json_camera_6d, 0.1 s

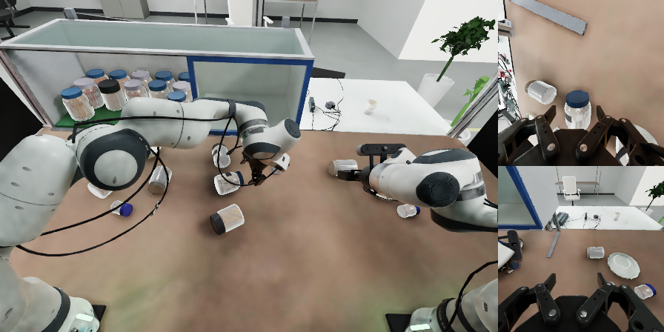R 354 24 789, 0 -6 100, 100 -1 0, 88. L -12 30 986, -41 41 81, 36 89 -27, 87. Camera 822, 3 -71 -71
{"right": {"position": [0.354, 0.024, 0.789], "rotation": [-0.010, -0.998, -0.058, 1.000, -0.010, 0.002], "gripper": 0.088}, "left": {"position": [-0.012, 0.030, 0.986], "rotation": [0.838, -0.179, 0.515, 0.357, 0.894, -0.271], "gripper": 0.087}}

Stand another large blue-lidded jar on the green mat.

{"right": {"position": [0.354, 0.024, 0.789], "rotation": [-0.010, -0.998, -0.058, 1.000, -0.010, 0.002], "gripper": 0.088}, "left": {"position": [-0.014, 0.030, 0.988], "rotation": [0.838, -0.181, 0.515, 0.359, 0.893, -0.271], "gripper": 0.088}}
